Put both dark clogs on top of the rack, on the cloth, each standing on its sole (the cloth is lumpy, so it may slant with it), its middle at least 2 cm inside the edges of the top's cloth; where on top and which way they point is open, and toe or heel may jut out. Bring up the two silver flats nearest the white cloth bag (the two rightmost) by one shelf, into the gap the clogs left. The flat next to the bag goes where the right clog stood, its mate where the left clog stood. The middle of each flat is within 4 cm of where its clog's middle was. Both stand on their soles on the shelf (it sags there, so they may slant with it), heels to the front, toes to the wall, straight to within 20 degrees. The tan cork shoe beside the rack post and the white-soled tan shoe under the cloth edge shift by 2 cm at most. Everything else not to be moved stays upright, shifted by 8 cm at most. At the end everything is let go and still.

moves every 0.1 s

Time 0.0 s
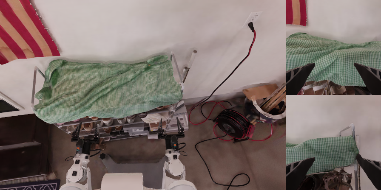C563 R541744335494487599600502506087e530741194 L428740328509497600600496491088e438737186

R492512500498500500500
R484524499496499500500
R479532498495499500500
R479532498495499499500
R479531499495499500500
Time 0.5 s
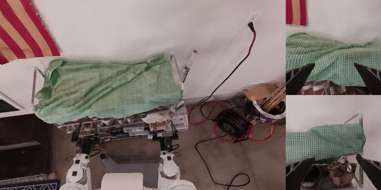C563 R533757334493493600600501507087e527741194 L428740328509497600600496491088e438737186

R480531499496499500500
R479530499496499500500e501502503
R479531499495498500500e502503503
R478530499495498499500
R479531499495499499500
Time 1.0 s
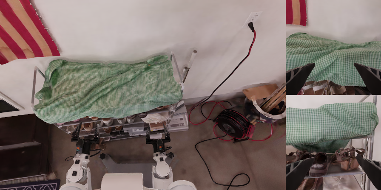C563 R524771333491501600600500509087e526741195 L428740328509497600600496491088e438737186

R478530499496499500500
R479530499496499500500e502505507
R479530502495499500500e503506510
R478530504495498499500
R479527511496498499500
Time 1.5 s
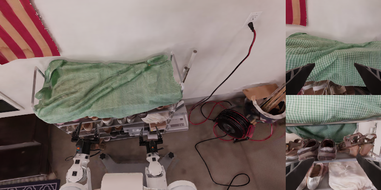C563 R513788334489510599599499511087e525744201 L428740328509497600600496491088e438737186

R480525516496499500500
R485516523
R489510523e504511524
R492505521e507509520
R495504511
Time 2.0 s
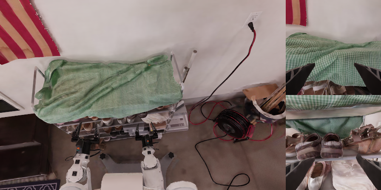C563 R507794344489512599599500511087e525749211 L428740328509497600600496491088e438737186

R496502509499499500500
R497502510
R497500512
R498502509
R498501508
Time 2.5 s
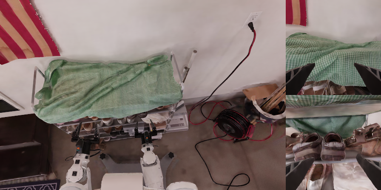C563 R506795349488513598599499512087e525750215 L428740328509497600600496491088e438737186

R498501507e506503507
R498501508e506503508
R497502507
R498501504
hold
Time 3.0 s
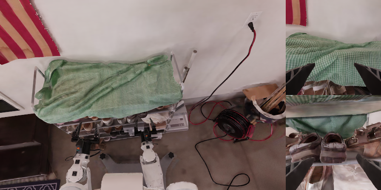C563 R505795351488513598599499512087e526751219 L428740328509497600600496491088e438737186

hold
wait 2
R499503513
R497506525499501500500
R497505532
R497506531
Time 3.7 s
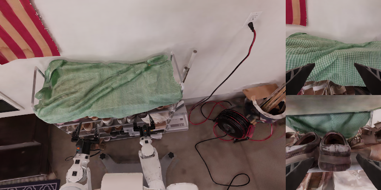C563 R503797361489514598599500512087e525752228 L428740328509497600600496491088e438737186

R499506531
R498505530
R499503519
R499503515e505499518
R499504516e505499520
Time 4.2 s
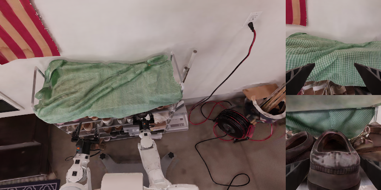C563 R503800373489514598599500511087e525752241 L428740328509497600600496491088e438737186

R498501518
R499502512
R500502505500500500460
R500501501500500500460
R501500500500500500460
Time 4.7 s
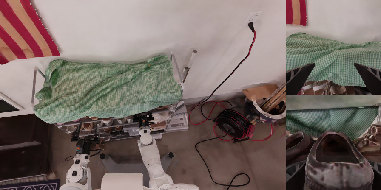C563 R502800377489514598599500511075e525752246 L428740328509497600600496491088e438737186

R501500500500500500460
R500500500500500500460
R500500500500500500460
R501496499
R501492497
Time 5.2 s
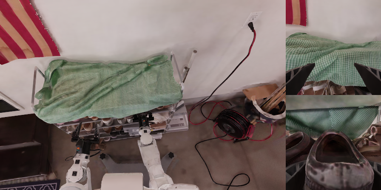C563 R502800376489515598599500511074e525752246 L428740328509497600600496491088e438737186

R501487495
R501483494503500500490
R500486497503500500490
R499494499
R499496501
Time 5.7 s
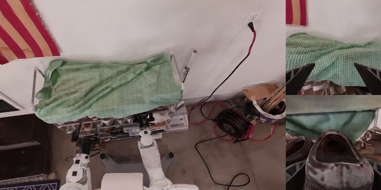C563 R503796374489514598599500511073e525752241 L428740328509497600600496491088e438737186

R498496501
R498496501
R499496501
R500497501
R500498501
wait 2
R501499486
R503499472501499500490
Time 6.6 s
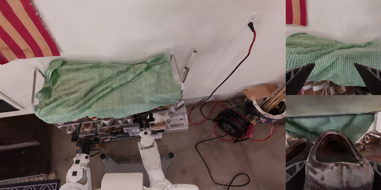C563 R503795371489512599599500511073e526752238 L428740328509497600600496491088e438737186

R504502463
R504501464
R502499465501499500490
R503500465
R503500465
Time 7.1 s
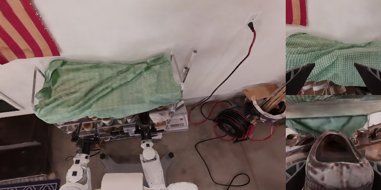C563 R505795355488512599599499512073e528752222 L428740328509497600600496491088e438737186

R503499465501499501490
R504500465
R505501465500498500490
R505500465501496500490
R507500465502496500490
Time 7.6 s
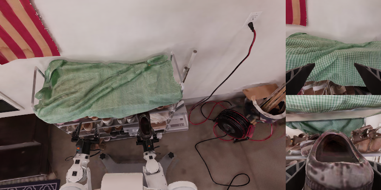C563 R508794335484509598599499516073e534748206 L428740328509497600600496491088e438737186

R509501465501495501490
R510501465501494501490
R513500466502493500490
R513501467502492500490
R513501467502492500490
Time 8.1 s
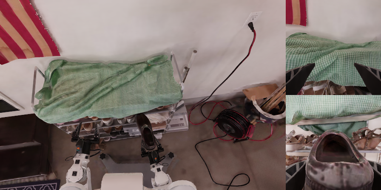C563 R512794320473505596596500527073e543742196 L428740328509497600600496491088e438737186

R513501467502492500490
R513497467503492501490
R513494468503492501490
R509481472504491501490
R507469476506490502490
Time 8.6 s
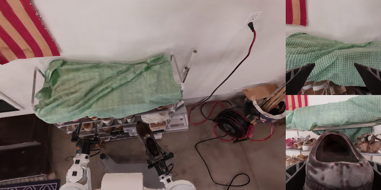C563 R517788303456497590590500544073e557734189 L428740328509497600600496491088e438737186

R502456488508492503490
R498450497508493503490
R495445502509493504490
R496446503509494504490e509489495
R494447506507495504490e503492494
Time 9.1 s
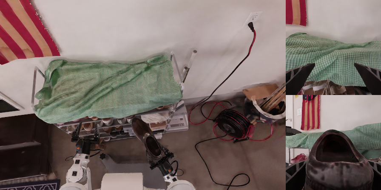C563 R515762302446481582584498555073e566727187 L428740328509497600600496491088e438737186

R493448510506497504490
R490451515505498502490
R488456518503499501490
R488463521501501501490
R488468522500502501490
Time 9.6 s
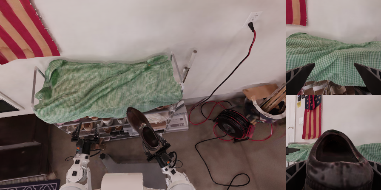C563 R510742309445476580582498557073e566727187 L428740328509497600600496491088e438737186

R488473522500503501490
R487474522500503500490
R487477524499504500490
R487478525499504500490
R486481527498504500490
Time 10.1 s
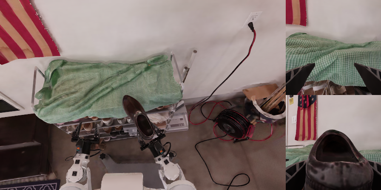C563 R502730323450479584586499551073e560736194 L428740328509497600600496491088e438737186

R486483528498504500490
R485485529498504500490
R485488530498504499490
R485493531498503499490
R485497531497504499490
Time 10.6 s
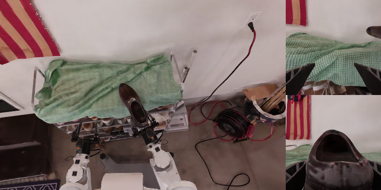C563 R495725336455483588589498546073e552746206 L428740328509497600600496491088e438737186

R485500531497504499490
R484501531497504499490
R485503532496504499490
R484502532496504499490
R485503532497504499490
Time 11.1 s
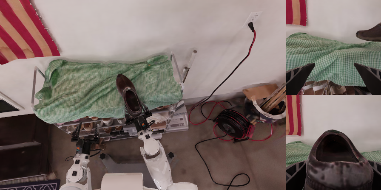C563 R487725354462490592592498538073e540753224 L428740328509497600600496491088e438737186

R485503532497503499490
R491503519497502500490
R492504516498502500490e484500514
R491508519497502499490
R491508519497502499490
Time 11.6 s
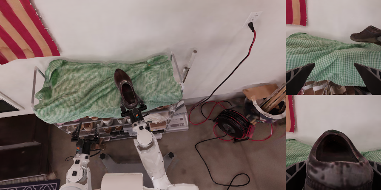C563 R482727364465494594594498535073e532753233 L428740328509497600600496491088e438737186

R495504511
R496507507498501500490
R497509508
R497510508
R498508506498501500490
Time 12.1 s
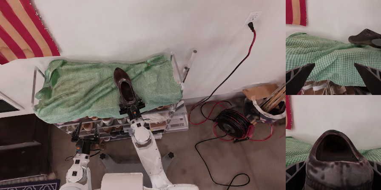C563 R480731368467497594594498533073e530753237 L428740328509497600600496491088e438737186

R499507506
R499506506
R499506505
R499506505499501500490
R500504504
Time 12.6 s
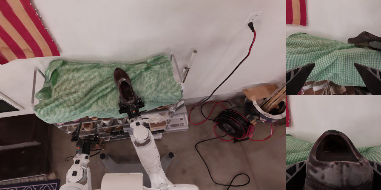C563 R479733371468498595595498532073e528753239 L428740328509497600600496491088e438737186

R500502502
R500502501
hold
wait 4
R501501500499500500515
R501501500499500500515
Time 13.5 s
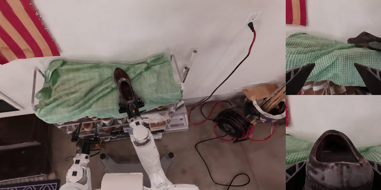C563 R479733371468499595595498532080e528753239 L428740328509497600600496491088e438737186

R501500500500500500513
hold
hold
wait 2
R504500486
R508499472
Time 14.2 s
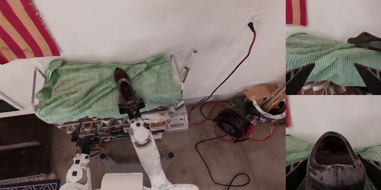C563 R481733368468498595595499532087e529753236 L428740328509497600600496491088e438737186

R510500466
R510498466
R510499466
R510500465
R511507467499500500500
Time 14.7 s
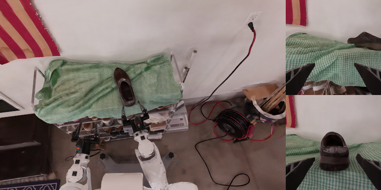C563 R486733350468499595595499532087e536752219 L428740328509497600600496491088e438737186

R511513470498501499500
R510522476496501499500
R509528481496501499500
R508533487496502499500
R507536490495502499500
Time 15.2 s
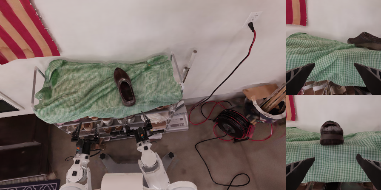C563 R491745340470504595595500530087e541748207 L428740328509497600600496491088e438737186

R505538492496501499500
R505538494497501498500
R504540495497501498500
R502539495497501498500
R501540496497501498500e495499498
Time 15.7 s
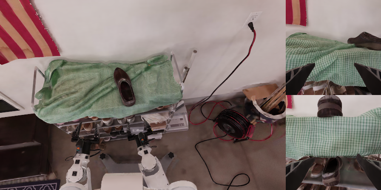C563 R492763338472509596596499528087e541747205 L428740328509497600600496491088e438737186

R500539497e494500500
R499539497498501499500
R498539498
R498537499499501498500
R498538499
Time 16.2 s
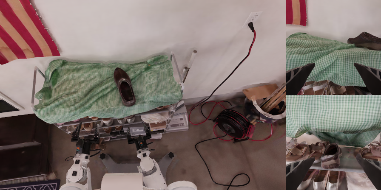C563 R492781337473511596596497527087e539748207 L428740328509497600600496491088e438737186

R496537503499500498500
R494537507498501498500
R496522505
R494514509
R492512515500501500500
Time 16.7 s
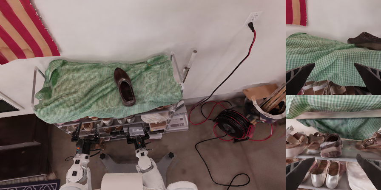C563 R490793340474513596596496526087e536750213 L428740328509497600600496491088e438737186

R492512517499502499500
R495508508
R496504507
R495504509500501500500
R495502510
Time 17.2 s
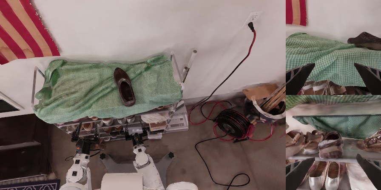C563 R487796346477514596597496524087e532752220 L428740328509497600600496491088e438737186

R496502507
R497502507499501500500
R497502507
R497502507
R498503506
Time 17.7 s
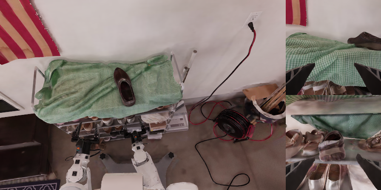C563 R485797350477515596597496523087e530752223 L428740328509497600600496491088e438737186

R499502504
hold
hold
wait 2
R498500499500503500500
R495500499501504500500
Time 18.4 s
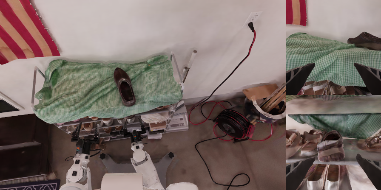C563 R485797351480514597598496520087e528752224 L428740328509497600600496491088e438737186

R491500498501503500500
R491501498500503499500
R491500499500503500500
R493500499
R497500499
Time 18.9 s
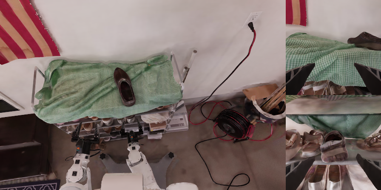C563 R482797350485514598599496516087e524752226 L428740328509497600600496491088e438737186

hold
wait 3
R496503512500499498500
R494506524501499496500
R494505531501500496500
R496507531
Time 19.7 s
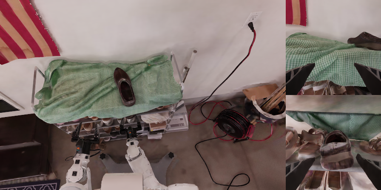C563 R480799359485514598598491517087e522752235 L428740328509497600600496491088e438737186

R496506531
R497505530
R499504518
R499503516e502496522
R498505517e501495524
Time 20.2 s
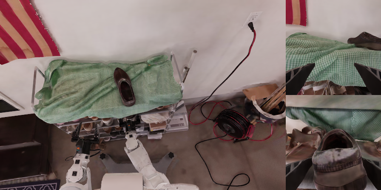C563 R478801371485514598598491516087e520750248 L428740328509497600600496491088e438737186

R498502519
R499504511
R500502505499500500460
R501501501500500500460
R500501500500500500460
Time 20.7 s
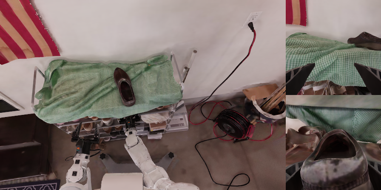C563 R478802375485514598598491517075e519748254 L428740328509497600600496491088e438737186

R500500500500500500460
R500500500500500500460
R501500500500500500460
R501496499
R501492497
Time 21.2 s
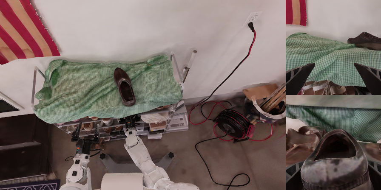C563 R478801374485515598598491516074e519749253 L428740328509497600600496491088e438737186

R501488495
R500484493503500500490
R499487496503499501490
R500494499e506501499
R500496501
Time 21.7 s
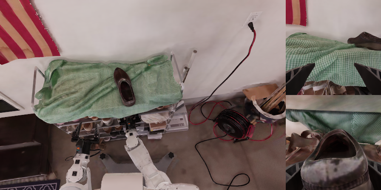C563 R478798372484514598598491517074e521750249 L428740328509497600600496491088e438737186

R499495502
R499495502
R500496502
R500497501
R500497501
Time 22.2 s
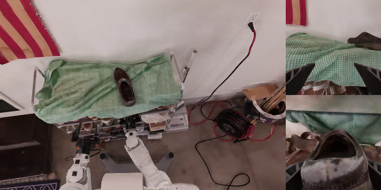C563 R478797372484513598598491517074e522750249 L428740328509497600600496491088e438737186

hold
hold
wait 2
R504500486501499500490 L501506500499500507500
R509500473501497500490 L502511499498500514500
R511501465500495500490 L503514498498501517500
